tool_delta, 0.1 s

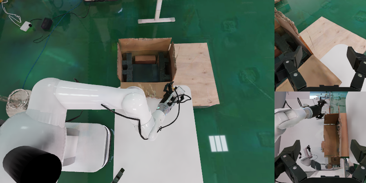R -77 897 -149, 60 0 80, 0 100 0, 94. L 266 922 334, 52 49 70, 74 16 -66, 84. Camera 1122, 0 95 31, 100 0 0

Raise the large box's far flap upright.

done
